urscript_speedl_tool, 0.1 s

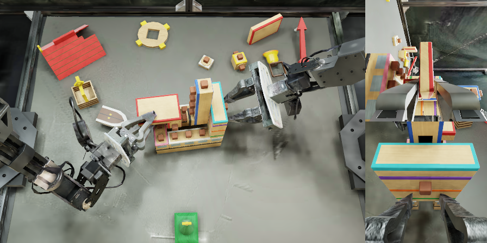R 102 735 333, -76 64 -11, -14 0 99, 35. L -67 719 307, 60 0 80, 0 -100 0, 15. Camera 839, 0 92 38, 100 0 0

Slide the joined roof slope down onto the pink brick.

speedl(in_tool([-0.004, 0.001, 0.000, 0.00, 0.00, 0.00]), a=5) # right
rq_move(96) # right
speedl(in_tool([-0.003, -0.004, -0.003, 0.00, -0.01, -0.02]), a=5) # left
rq_move(255) # left
